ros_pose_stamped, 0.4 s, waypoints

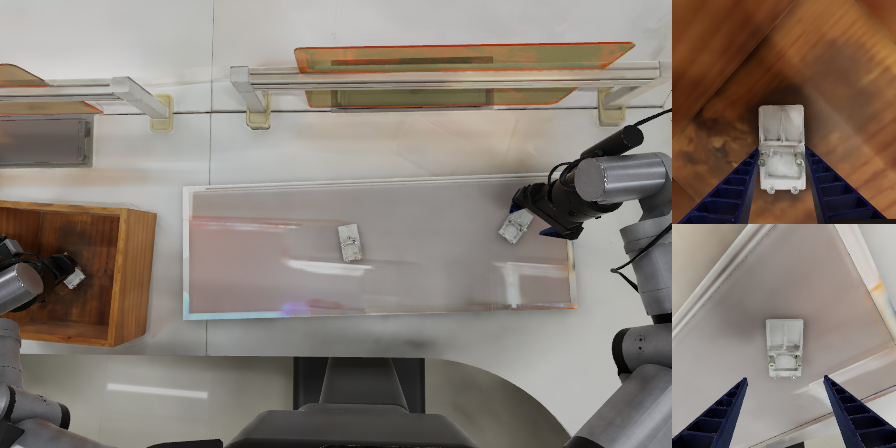R 365 -383 95, -11 8 -99, -60 -80 0, 77. L 247 694 33, 14 26 -96, 69 -72 -10, 46. Camera 304 3 1011, 6 4 -100, 0 -100 -4
right_pose: {position: {x: 0.3649, y: -0.3829, z: 0.0948}, orientation: {x: -0.947, y: 0.314, z: 0.067, w: 0.022}}
right_gripper: {position: 0.0775}
left_pose: {position: {x: 0.2466, y: 0.6936, z: 0.0329}, orientation: {x: -0.921, y: -0.360, z: -0.112, w: 0.098}}
left_gripper: {position: 0.0459}

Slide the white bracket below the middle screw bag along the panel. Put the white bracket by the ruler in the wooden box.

right_pose: {position: {x: 0.3658, y: -0.3814, z: 0.0953}, orientation: {x: -0.947, y: 0.314, z: 0.067, w: 0.024}}
right_gripper: {position: 0.0783}
left_pose: {position: {x: 0.2478, y: 0.6922, z: 0.0328}, orientation: {x: -0.923, y: -0.357, z: -0.109, w: 0.095}}
left_gripper: {position: 0.0618}
